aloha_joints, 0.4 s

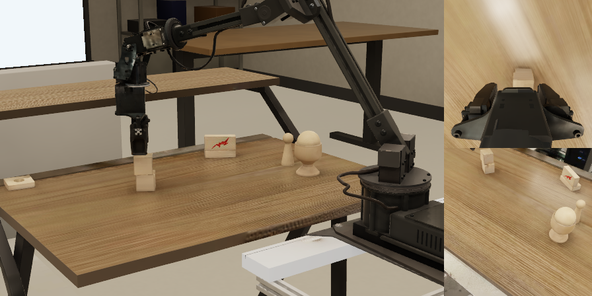R joints 28 32 -18 2 75 -33, 373 194 83, 0 0 -100, 87 -50 0, 50. Camera -623 732 366, 79 -56 -25, -58 -82 -1
[0.491, 0.555, -0.310, 0.031, 1.313, -0.581, 1.00]

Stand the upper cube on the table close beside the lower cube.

[0.480, 0.554, -0.315, 0.019, 1.320, -0.590, 1.00]
